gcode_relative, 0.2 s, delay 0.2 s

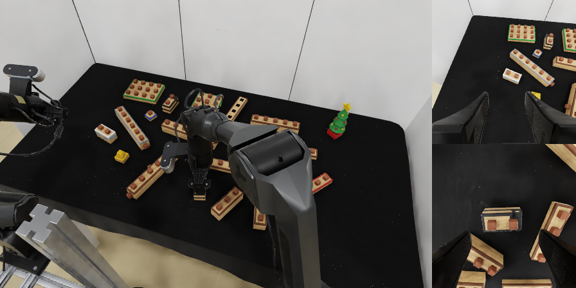R 267 -16 71, 0 1 -100, 96 28 0, 88. L 233 353 225, 66 12 -75, 18 -98 0, 48. Camera -133 -193 736, 60 20 -77, 32 -95 0

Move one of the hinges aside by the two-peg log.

T1 G91 G1 X0.0 Y0.0 Z0.0 A0.0 B0.0 C0.0 S87.5
